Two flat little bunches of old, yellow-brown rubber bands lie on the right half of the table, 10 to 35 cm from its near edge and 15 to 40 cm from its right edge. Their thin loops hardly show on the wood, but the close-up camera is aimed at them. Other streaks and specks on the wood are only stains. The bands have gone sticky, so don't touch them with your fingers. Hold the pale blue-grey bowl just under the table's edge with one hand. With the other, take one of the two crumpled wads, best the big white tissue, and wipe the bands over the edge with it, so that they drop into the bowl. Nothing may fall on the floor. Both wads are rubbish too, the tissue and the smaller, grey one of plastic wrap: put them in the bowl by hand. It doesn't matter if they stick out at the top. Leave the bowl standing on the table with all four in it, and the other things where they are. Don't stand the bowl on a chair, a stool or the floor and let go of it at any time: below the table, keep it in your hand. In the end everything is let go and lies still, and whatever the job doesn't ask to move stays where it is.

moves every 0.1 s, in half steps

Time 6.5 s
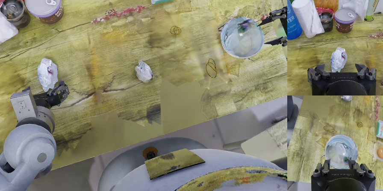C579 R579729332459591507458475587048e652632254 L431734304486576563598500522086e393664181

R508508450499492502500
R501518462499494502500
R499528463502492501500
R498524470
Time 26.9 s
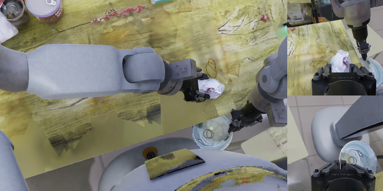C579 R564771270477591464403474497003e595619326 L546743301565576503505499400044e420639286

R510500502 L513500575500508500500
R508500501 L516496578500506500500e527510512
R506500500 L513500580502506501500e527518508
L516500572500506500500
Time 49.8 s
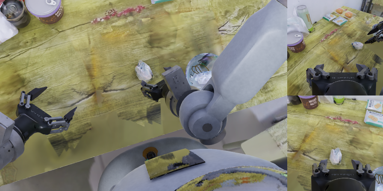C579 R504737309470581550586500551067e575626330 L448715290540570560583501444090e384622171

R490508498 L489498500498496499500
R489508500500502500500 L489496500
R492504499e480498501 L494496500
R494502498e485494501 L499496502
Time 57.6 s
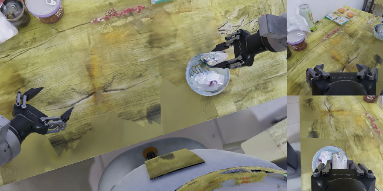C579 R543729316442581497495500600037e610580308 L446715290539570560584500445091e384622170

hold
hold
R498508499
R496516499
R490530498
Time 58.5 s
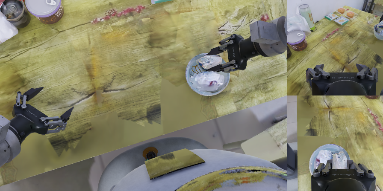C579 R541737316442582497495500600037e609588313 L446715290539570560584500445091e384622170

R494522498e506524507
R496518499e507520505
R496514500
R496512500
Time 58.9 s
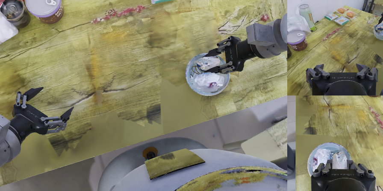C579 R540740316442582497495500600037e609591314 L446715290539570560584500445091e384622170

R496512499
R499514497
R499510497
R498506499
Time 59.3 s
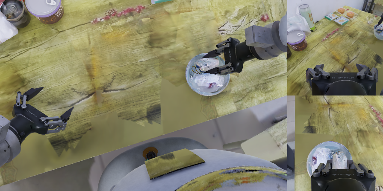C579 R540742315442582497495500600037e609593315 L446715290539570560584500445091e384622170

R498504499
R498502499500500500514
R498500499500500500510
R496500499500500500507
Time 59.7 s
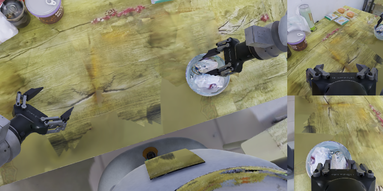C579 R540742316442582497495500600046e609594315 L446715290539570560584500445091e384622170

hold
hold
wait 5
R504494500
R506488500
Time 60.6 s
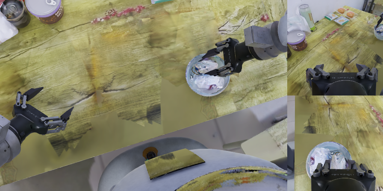C579 R540742315442582497495500600046e609593315 L446715290539570560584500445091e384622170

R514472503
R520460503
R528446506
R535438504
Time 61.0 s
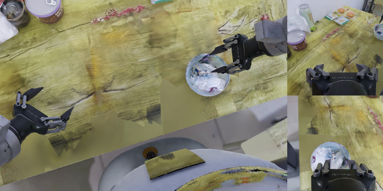C579 R545733315443582497495501600046e612585309 L446715290539570560584500445091e384622170

R547438507502500501506e540446438
R557440508502500501506e541450434
R562452510502502501520
R560464510502502501518
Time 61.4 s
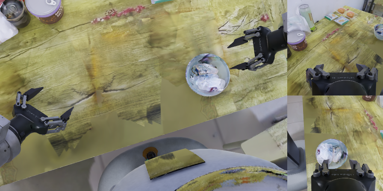C579 R555723315442582496495501600060e617576299 L446715290539570560584500445091e384622170

R555476508502502501512
R533486508
R528490506500500500517
R528490504500500500517
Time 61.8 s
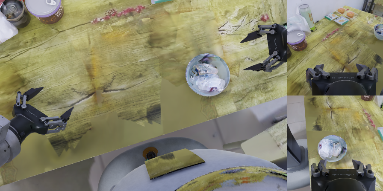C579 R562720316442581497495501600076e619573295 L446715290539570560584500445091e384622170

R531492507503500499513e522498474
R526492505e525502473
R521494508
R517496506
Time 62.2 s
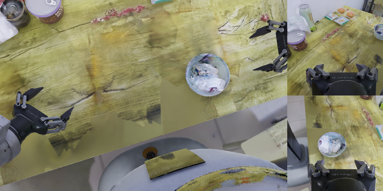C579 R567719317442582497495500600084e622572291 L446715290539570560584500445091e384622170

R514496503500500500507
R512496502500500500507
R513496505500500500506e520504482
R515494506e523506479
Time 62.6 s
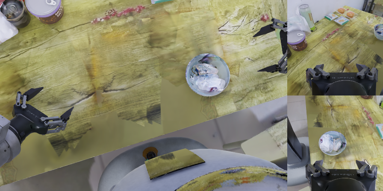C579 R569718316442582496495501600090e623572290 L446715290539570560584500445091e384622170

R511496506
R507498505
hold
hold
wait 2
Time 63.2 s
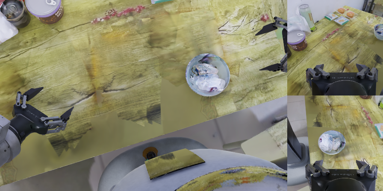C579 R570718317442582497495500600091e624572288 L446715290539570560584500445091e384622170

hold
hold
hold
hold
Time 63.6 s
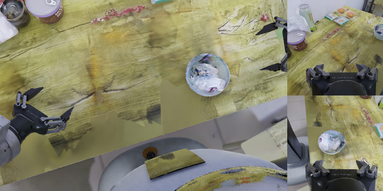C579 R570718317443582497495500600091e625572288 L446715290539570560584500445091e384622170

hold
hold
hold
hold
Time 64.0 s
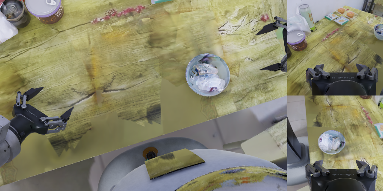C579 R570718317442582497495500600091e625572288 L446715290539570560584500445091e384622170

hold
hold
hold
hold
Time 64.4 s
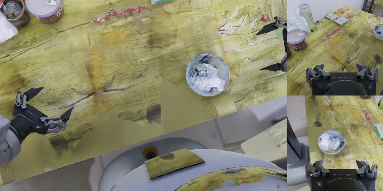C579 R570718317442582497495500600091e625572288 L446715290539570560584500445091e384622170

done
